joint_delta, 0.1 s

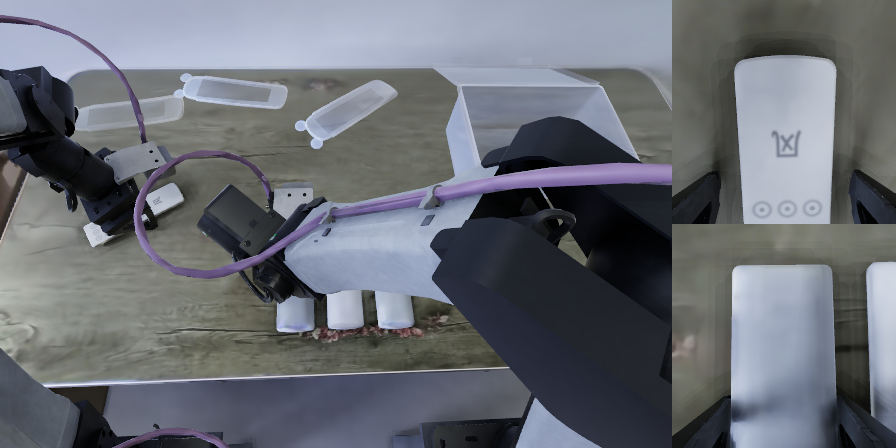R joints 53 110 57 -18 23 49, 279 35 14, 50 0 -87, 0 -100 0, 52. L joints 15 115 70 -43 15 71, 358 279 16, 11 -24 -97, -84 -54 4, 67. Camera 34 0 557, 47 -5 -88, -4 -100 3

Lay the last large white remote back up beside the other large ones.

R500505505496503499512 L502503504497505502462
